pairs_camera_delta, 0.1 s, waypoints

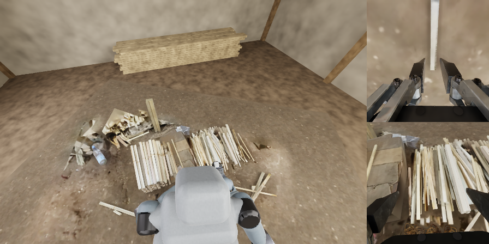R 254 369 1268, -16 -26 95, 98 -17 11, 101. L 35 689 1307, 4 68 73, 93 -29 22, 23. Camera 1472, -3 -63 -78

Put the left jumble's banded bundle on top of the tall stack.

L: position x=-41 y=-8 z=-29 rotation rx=+3.3 ry=-3.8 rz=-3.3 grip=+2
